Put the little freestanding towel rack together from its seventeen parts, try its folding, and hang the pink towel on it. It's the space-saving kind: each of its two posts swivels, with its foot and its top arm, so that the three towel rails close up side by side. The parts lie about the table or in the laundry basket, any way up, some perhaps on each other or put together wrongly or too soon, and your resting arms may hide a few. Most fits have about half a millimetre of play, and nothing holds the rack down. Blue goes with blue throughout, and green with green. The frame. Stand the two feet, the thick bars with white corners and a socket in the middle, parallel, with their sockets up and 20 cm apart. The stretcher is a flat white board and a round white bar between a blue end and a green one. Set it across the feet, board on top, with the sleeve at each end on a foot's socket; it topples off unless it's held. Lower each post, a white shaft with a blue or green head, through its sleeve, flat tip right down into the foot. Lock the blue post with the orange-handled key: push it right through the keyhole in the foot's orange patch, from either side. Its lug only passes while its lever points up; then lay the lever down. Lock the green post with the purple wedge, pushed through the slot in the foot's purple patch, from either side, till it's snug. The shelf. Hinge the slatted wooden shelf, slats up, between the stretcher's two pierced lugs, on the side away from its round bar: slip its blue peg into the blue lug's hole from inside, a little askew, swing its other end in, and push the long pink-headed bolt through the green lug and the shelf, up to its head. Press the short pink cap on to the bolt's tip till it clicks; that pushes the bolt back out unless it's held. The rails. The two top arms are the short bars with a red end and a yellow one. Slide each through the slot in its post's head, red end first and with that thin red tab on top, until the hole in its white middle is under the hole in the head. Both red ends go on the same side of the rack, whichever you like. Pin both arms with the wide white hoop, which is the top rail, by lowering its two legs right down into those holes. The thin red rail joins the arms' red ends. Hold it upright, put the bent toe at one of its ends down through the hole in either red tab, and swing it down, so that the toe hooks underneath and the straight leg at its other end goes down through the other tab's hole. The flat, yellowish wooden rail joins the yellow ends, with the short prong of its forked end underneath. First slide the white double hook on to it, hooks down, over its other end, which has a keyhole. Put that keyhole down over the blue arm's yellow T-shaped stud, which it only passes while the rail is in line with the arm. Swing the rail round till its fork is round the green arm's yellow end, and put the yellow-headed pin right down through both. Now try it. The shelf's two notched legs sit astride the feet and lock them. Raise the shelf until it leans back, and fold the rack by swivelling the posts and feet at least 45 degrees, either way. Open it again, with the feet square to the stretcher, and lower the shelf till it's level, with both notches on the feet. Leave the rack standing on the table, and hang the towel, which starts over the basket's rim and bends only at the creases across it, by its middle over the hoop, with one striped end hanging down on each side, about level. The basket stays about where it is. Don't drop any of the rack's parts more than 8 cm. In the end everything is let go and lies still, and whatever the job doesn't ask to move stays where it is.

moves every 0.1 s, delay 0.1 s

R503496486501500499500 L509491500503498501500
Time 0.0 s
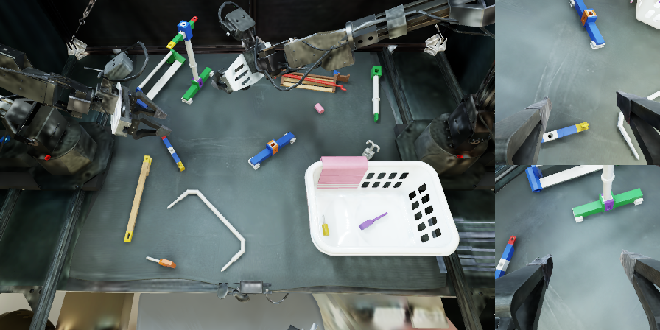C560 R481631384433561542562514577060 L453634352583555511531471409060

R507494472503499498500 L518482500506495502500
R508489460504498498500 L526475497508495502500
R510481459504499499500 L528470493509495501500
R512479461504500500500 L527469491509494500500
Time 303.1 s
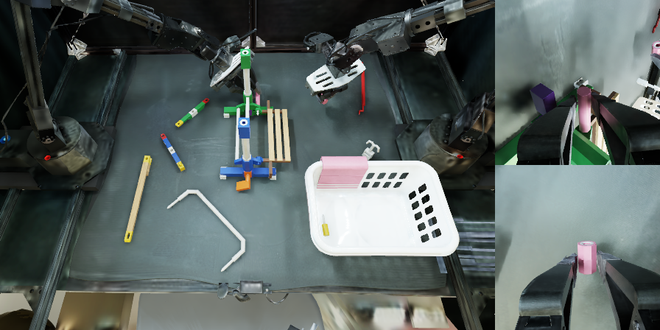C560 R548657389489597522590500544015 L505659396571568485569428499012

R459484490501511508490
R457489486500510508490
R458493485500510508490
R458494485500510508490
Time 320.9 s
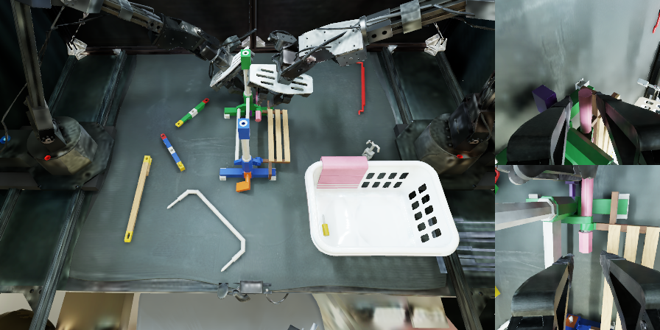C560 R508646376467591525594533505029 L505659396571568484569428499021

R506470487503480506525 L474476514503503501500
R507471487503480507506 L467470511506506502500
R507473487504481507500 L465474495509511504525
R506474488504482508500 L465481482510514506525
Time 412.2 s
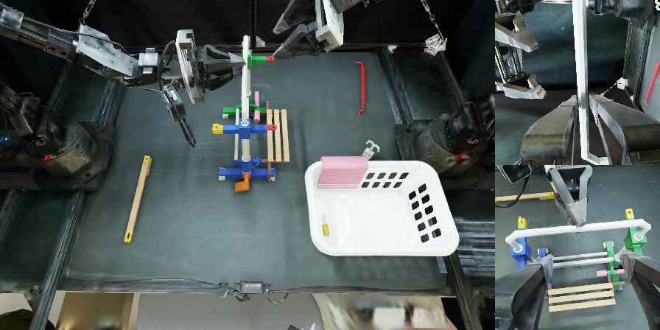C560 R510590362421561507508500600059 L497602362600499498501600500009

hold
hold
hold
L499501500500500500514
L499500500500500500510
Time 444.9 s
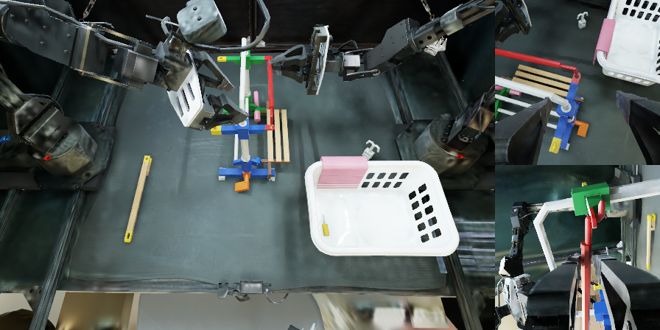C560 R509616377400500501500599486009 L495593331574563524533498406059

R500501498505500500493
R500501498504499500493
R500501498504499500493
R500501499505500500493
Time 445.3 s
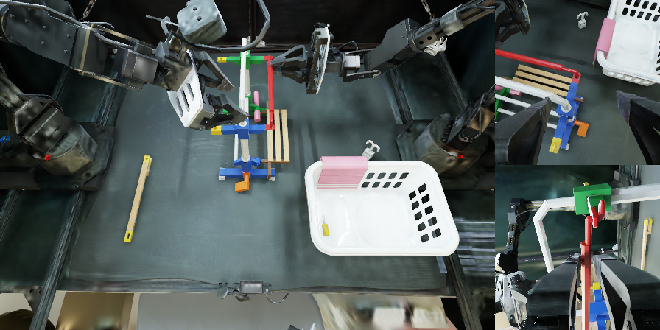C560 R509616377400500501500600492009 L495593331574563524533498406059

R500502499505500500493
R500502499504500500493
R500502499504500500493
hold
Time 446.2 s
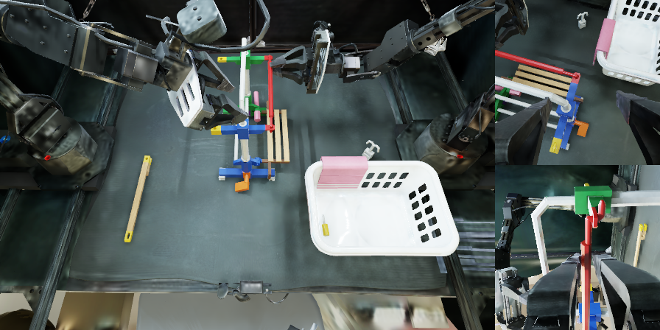C560 R509617377400500501500600500010 L495593331574563524533498406059

R500500499500499500507
hold
hold
hold
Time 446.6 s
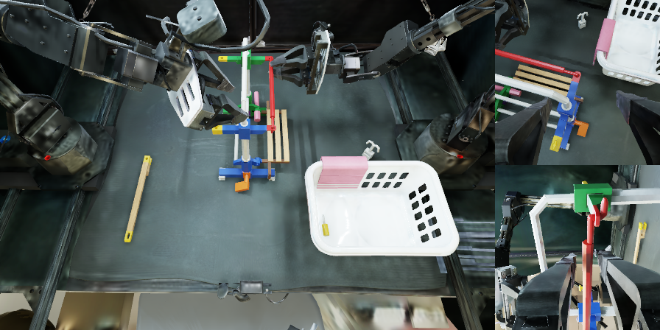C560 R509617377400500501500600500018 L495593331574563524533498406059

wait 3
R499499501
R499498501
hold
R499498501
hold
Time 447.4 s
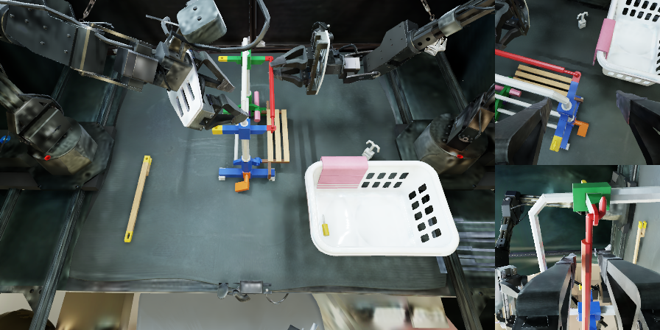C560 R509617376400500500500600500018 L495593331574563524533498406059

hold
hold
R500498501
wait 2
R514500501
R527499500
R529498486499494498500
R523498472498486497500
R515500461499481495527
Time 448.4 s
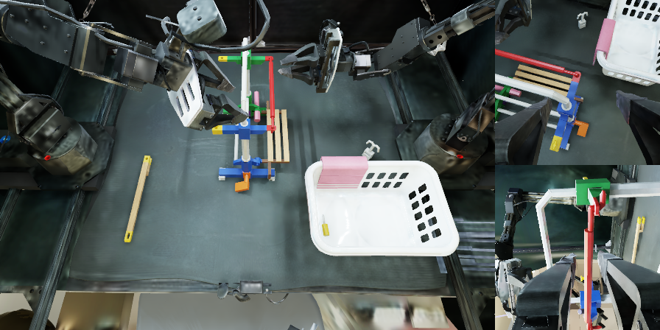C560 R516616375400501496501600499018 L495593331574563524533498406059

R511503457499478493527
R511505458500478491516
R510505461501478490500
R512507466502480489500
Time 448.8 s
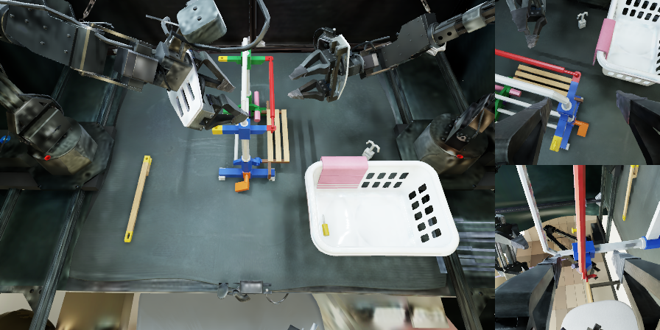C560 R520617361405510470511599497044 L495593331574563524533498406059

R514509468503481488500
R517512473505482486500
R519514475506482485500
R521516479507484484500
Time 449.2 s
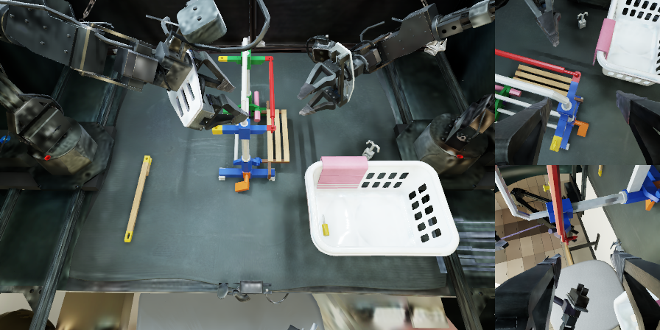C560 R525621350417525450527596504045 L495593331574563524533498406059

R522517482507485483500
R523518485508486482500
R525520487509487482500
R526520490509488482500
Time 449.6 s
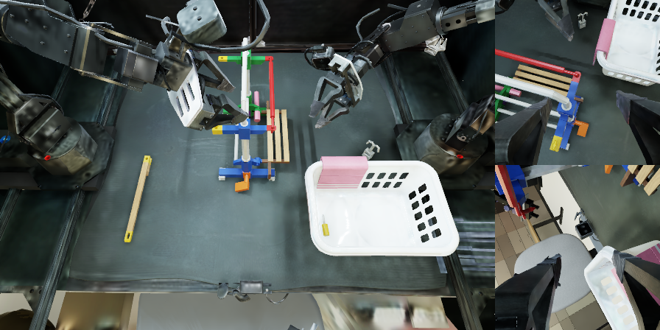C560 R534628345435546440546587517045 L495593331574563524533498406059

R527521492509489482500
R528520494510490482500
R529520496511490481500
R530520498512491481500
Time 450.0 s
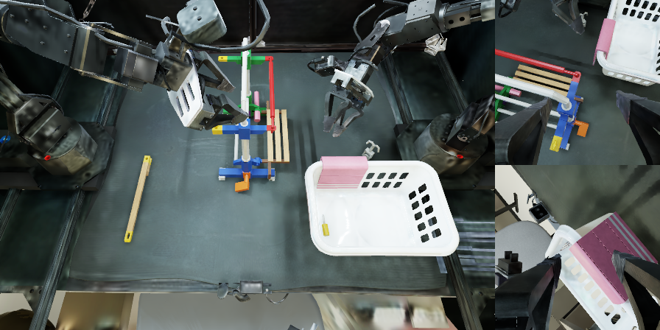C560 R544635343456566439562571532045 L495593331574563524533498406059

R530520500512491481500
R530519502512492482500
R530518503513492482500
R530516506514493483500
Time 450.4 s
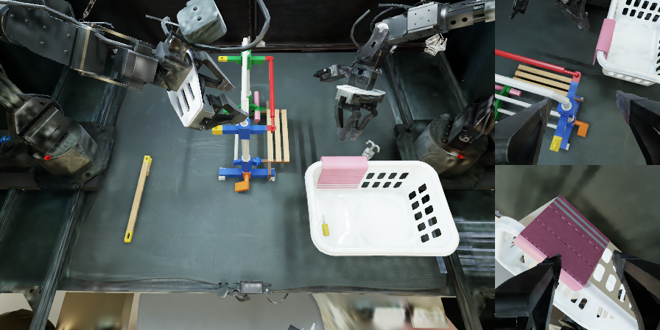C560 R555643344480582446573549547045 L495593331574563524533498406059

R528515507514493484500
R518509505510495490500
R515507507510496491500
R515507509511497491500
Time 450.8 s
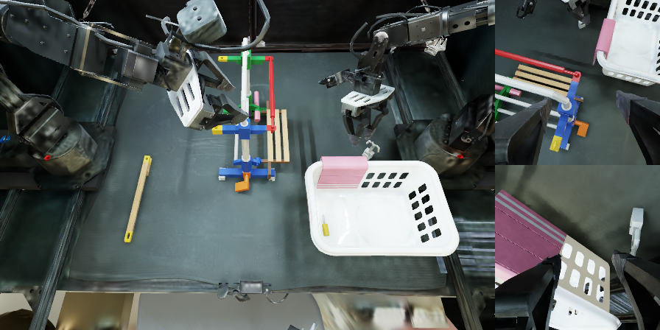C560 R564647346499591458577528558045 L495593331574563524533498406059

R514507509511497492500
R509504505507497495500
R507503505506497496500
R507503506506498496500
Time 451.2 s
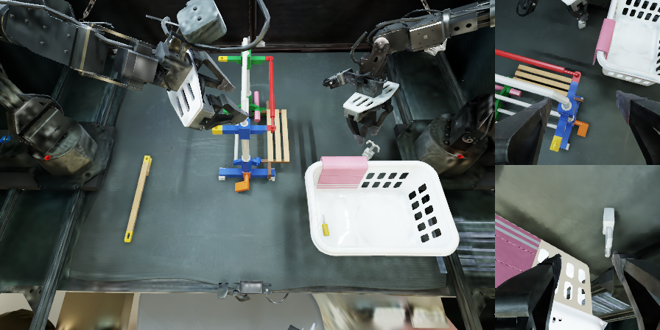C560 R569649349508594468577514562045 L495593331574563524533498406059

R506503506507498497500
R505502505506498497500
R505502505506498497500
R505502505506499497500
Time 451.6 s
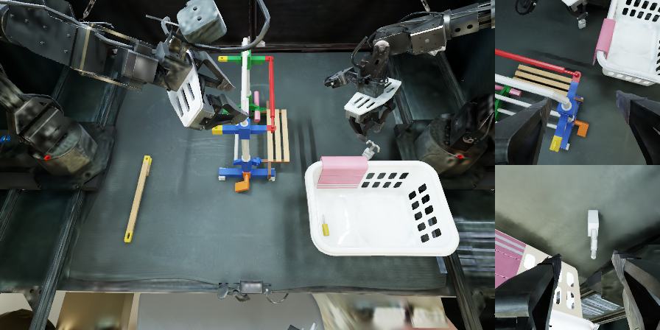C560 R571649352513596475576506564045 L495593331574563524533498406059

R504502504505499497500
R503501501503499498500
hold
hold
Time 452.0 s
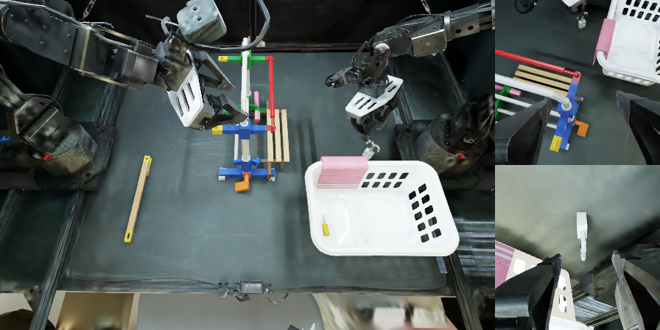C560 R573650353517596479576501565045 L495593331574563524533498406059

hold
R499501499
hold
hold
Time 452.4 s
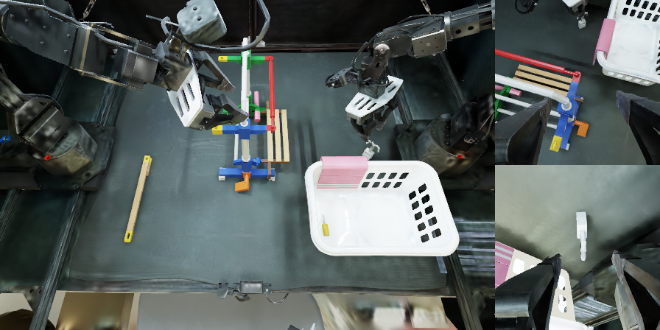C560 R573650353517596480576500565045 L495593331574563524533498406059

hold
hold
R502515497500500500489
R504527495500499500489
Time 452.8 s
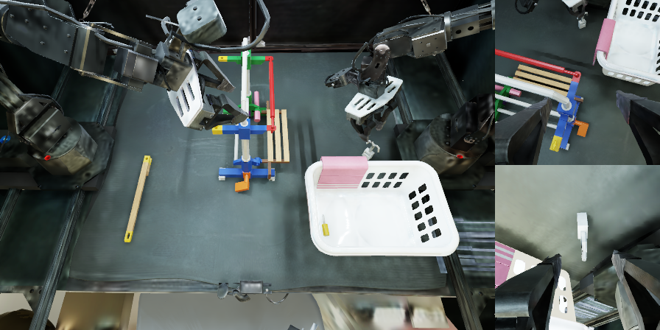C560 R572650353516597480576500565043 L495593331574563524533498406059

R506530493500499499494
R506527493
R506522494
R506519495
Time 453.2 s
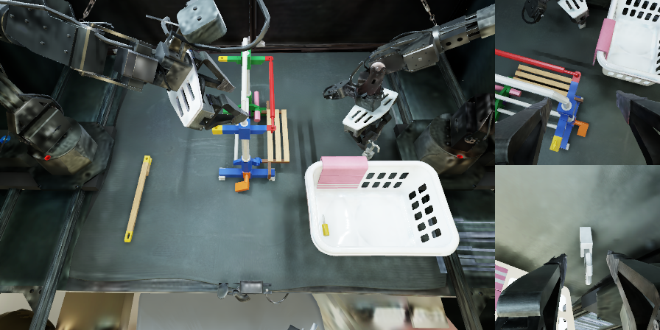C560 R573659351516597481575500566035 L495593331574563524533498406059

R506516495
R505513496
R506509497
R505508497
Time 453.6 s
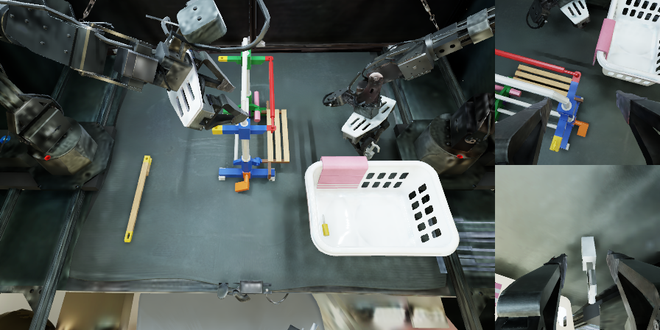C560 R574664351516597481576500565035 L495593331574563524533498406059

R506509497
R506510497
R506510496
R506508497
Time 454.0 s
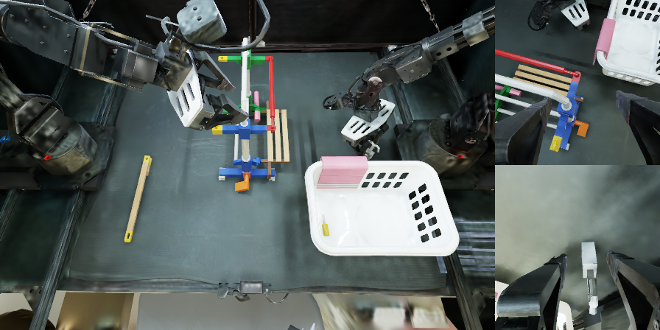C560 R574666350516597481576500565035 L495593331574563524533498406059

R505505497
R505502498
R504502498
R505502498
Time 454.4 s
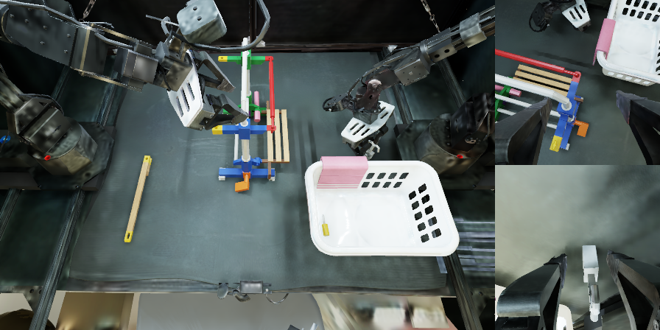C560 R574667350516597481576500565035 L495593331574563524533498406059

R505502498
R504501499
R503501499
hold
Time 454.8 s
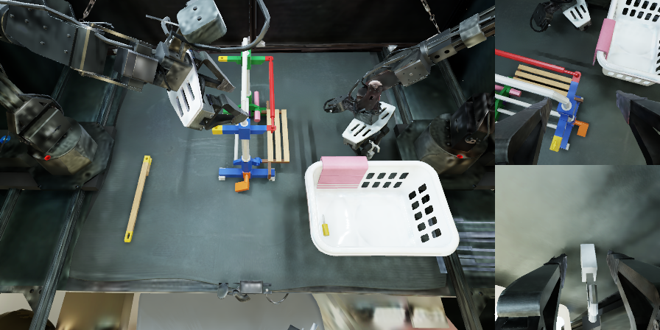C560 R575668349517597481575500566035 L495593331574563524533498406059

hold
hold
hold
R500500500500500500466
R500500500500500500466
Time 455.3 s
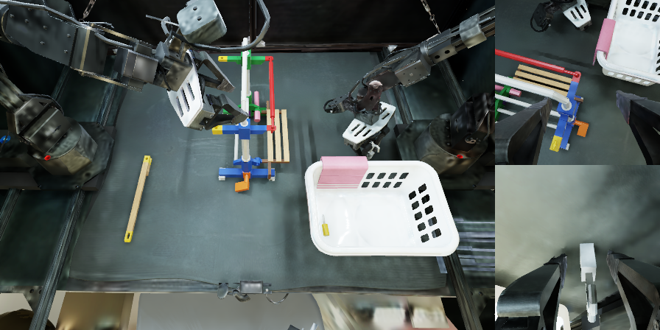C560 R575668349517597481575500566028 L495593331574563524533498406059

R500500500500500500480
R500500500500500500490
R500500500500500500490
R499500500500500500490
R499486500
R499473500
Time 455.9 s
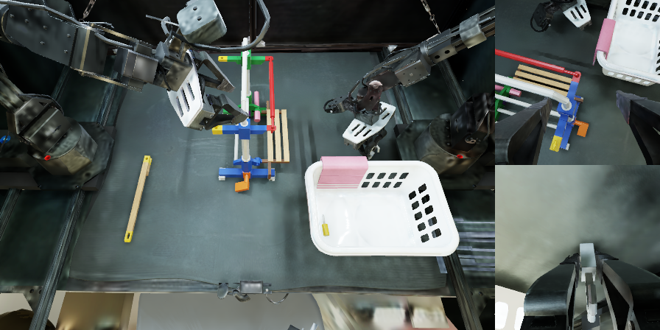C560 R576668349518596480575500566011 L495593331574563524533498406059

R493459501499501502490
R489452502498502504490
R475466504492504508490
R463482506487506512490
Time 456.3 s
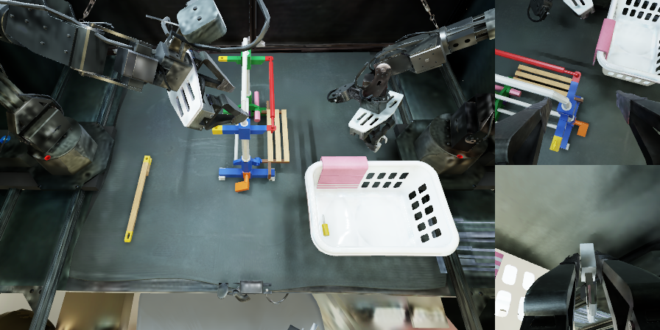C560 R575656348517596477575503566011 L495593331574563524533498406059

R456494513486509515490
R454498518488510516490
R464498516492508513490
R466500520494508513490
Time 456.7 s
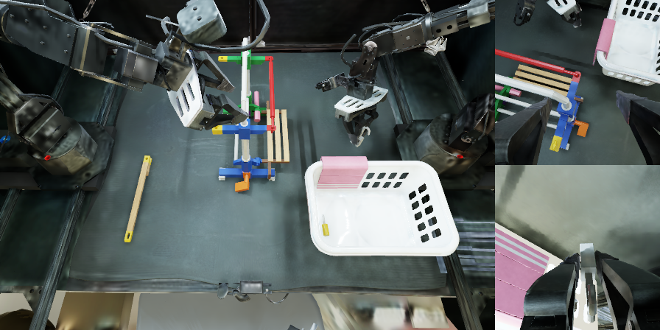C560 R563654351501592461578524558011 L495593331574563524533498406059

R467501522495507513490
R467502525496509513490
R477500519498507509490
R483503514499505507490
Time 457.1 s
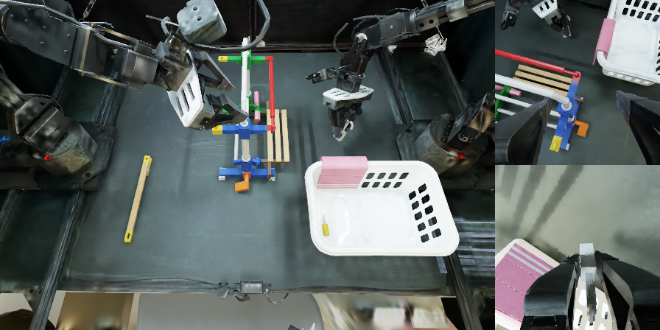C560 R554656356486588455578538550011 L495593331574563524533498406059

R486507513500503506490
R487509513500503505490
R488507513500504505490
R489505512501503504490
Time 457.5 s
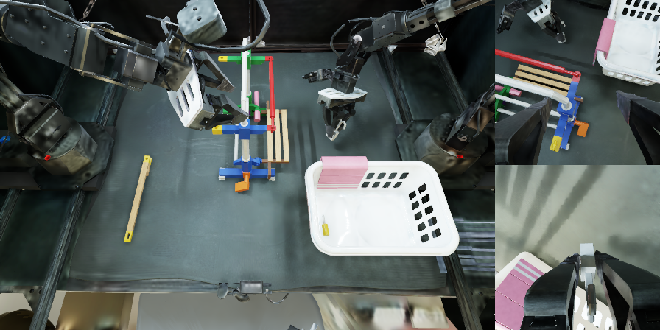C560 R551659359480586454577543547011 L495593331574563524533498406059

R491504511501503504490
R491503510501502504490
R491503510500503504490
R492503510500503503490
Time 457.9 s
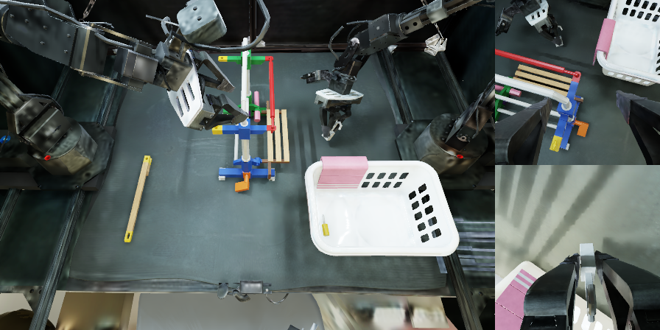C560 R549662361477586454577545546011 L495593331574563524533498406059

R492501509501502503490
R494498508501502503490
R494497506
R495497506
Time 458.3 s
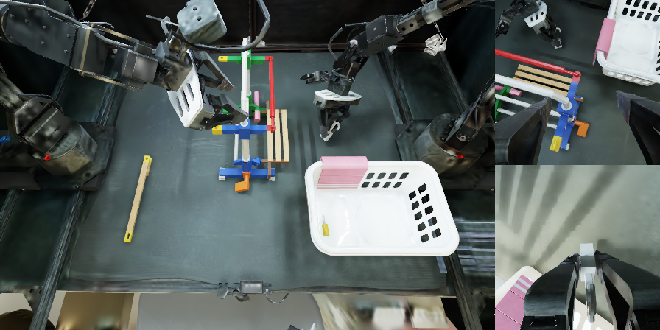C560 R548663362475585454577546544011 L495593331574563524533498406059

R495497506
R496497506
R496497505
R497497503
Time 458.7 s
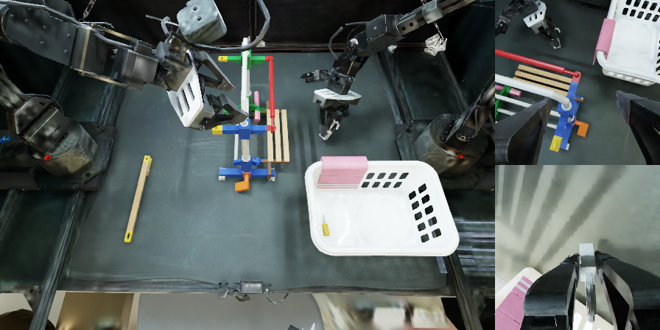C560 R548663362474585454577547544011 L495593331574563524533498406059

R498498502
R499498501
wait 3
R499502500
R500506500499501500490
R500508500499502500490
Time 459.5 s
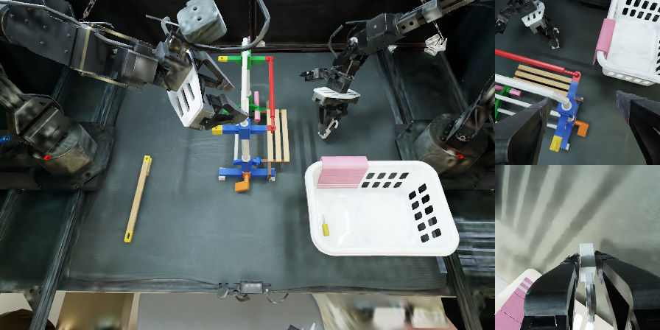C560 R547663363473585455576548544011 L495593331574563524533498406059

R502509499
R502509499
R504509497
R504508497
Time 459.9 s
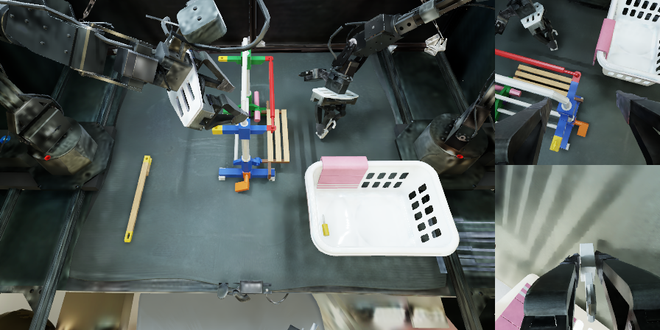C560 R546664364471585455576549542011 L495593331574563524533498406059

R504506497
R505505496
R505505496
R505504496
R505505496
R504504496
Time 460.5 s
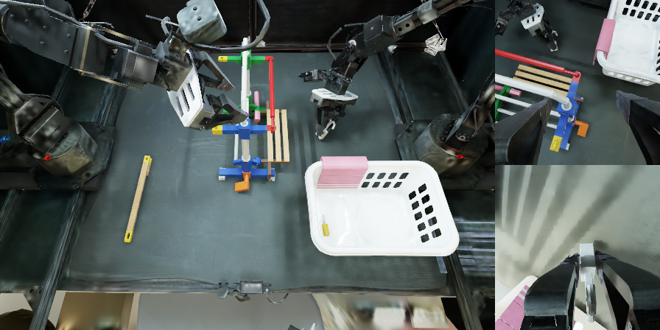C560 R546665364471585455577548542011 L495593331574563524533498406059

R504503497
R502501499
hold
hold
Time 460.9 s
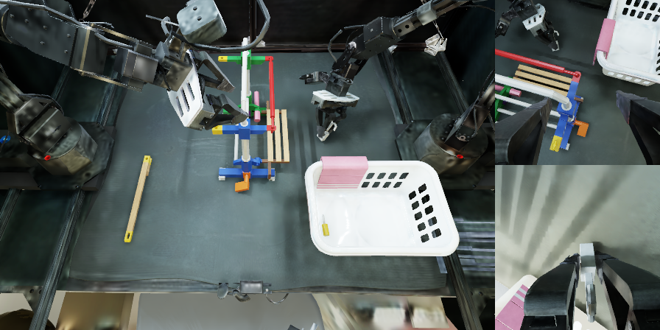C560 R547666363472585454577548542011 L495593331574563524533498406059

R500500500500500500518
R500500500500500500518
R500500499500500500514
hold
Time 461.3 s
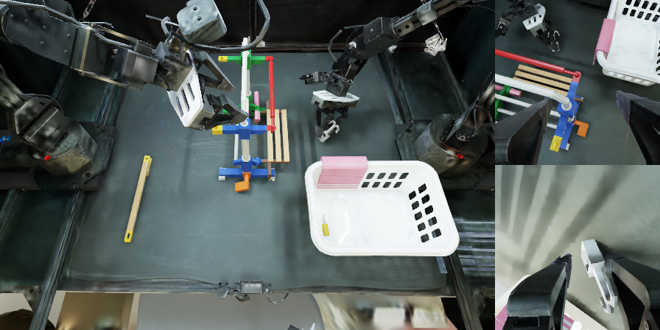C560 R547666363472585454577548542027 L495593331574563524533498406059

hold
hold
R499491510
R498482520
R498469535
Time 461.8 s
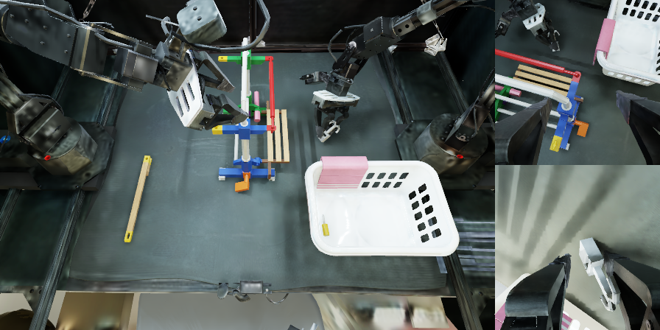C560 R547665364473585454577547542028 L495593331574563524533498406059

R498462543
R500468532505495503500
R501476519509488505500
R499485506511483507518
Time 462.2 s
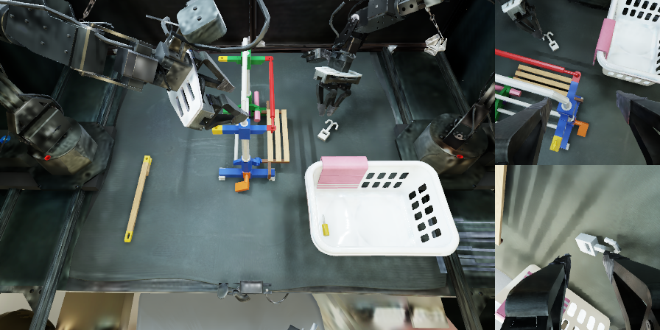C560 R548656375474585454576547545028 L495593331574563524533498406059

R498489500512481507518
R497492496512480507510
R498494495512479507500
R500495494512479507500
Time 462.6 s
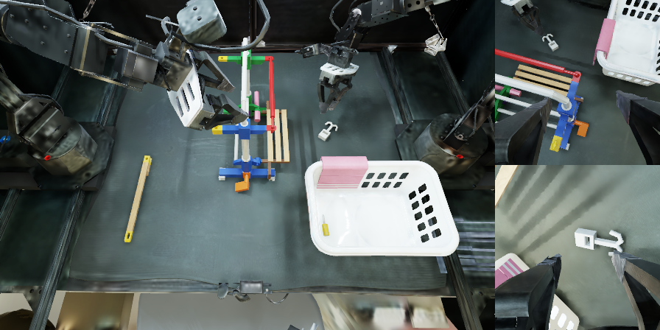C560 R549654375477589460559546567045 L495593331574563524533498406059

R501496493512480507500
R500496493511480507500
R500496493511480506500
R500496493511480506500
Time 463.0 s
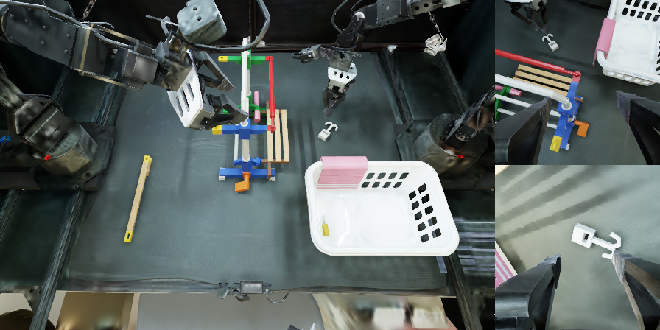C560 R550653373479592466536539585045 L495593331574563524533498406059

R500496494511479506500
R500497493511479506500
R500496494510480506500
R499497494510479506500
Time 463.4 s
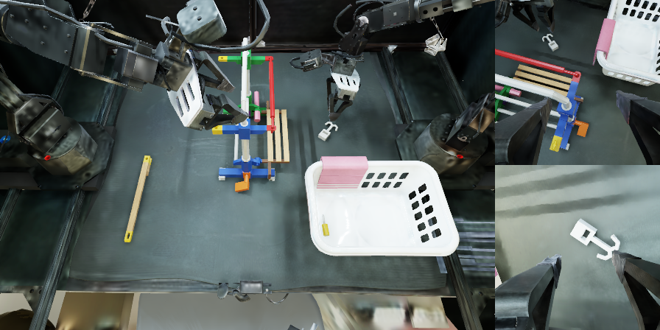C560 R550652371481594473510530595045 L495593331574563524533498406059

R500496494510479506500
R499496494510480506500
R499496494510480505500
R498496494510479505500
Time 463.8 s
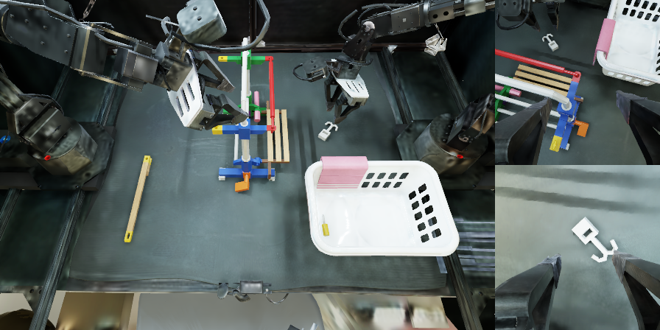C560 R551652369480596479483518597045 L495593331574563524533498406059

R498496494510479506500
R498496494510479506500
R498495495510480506500
R498497496507487503500
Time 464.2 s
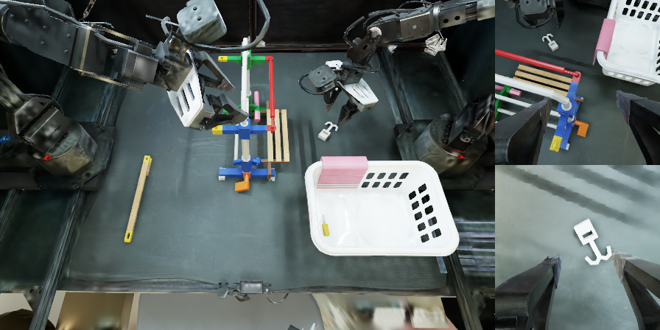C560 R551651367479597485457505590045 L495593331574563524533498406059

R498498497503495502500
R498499499
R498499499
R498499499
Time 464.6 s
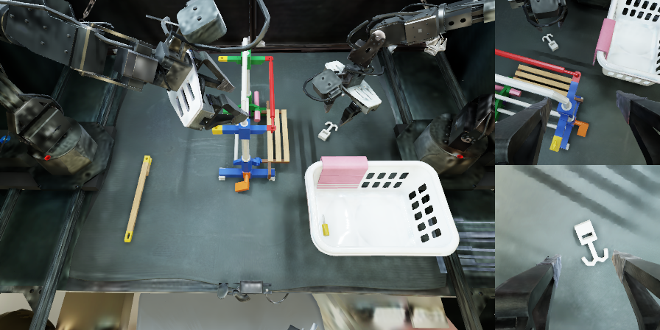C560 R551651367478597487450501587045 L495593331574563524533498406059

R498498499
R498499499
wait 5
R500504502501492500500
R500508504501485499500
R501512506500481499500
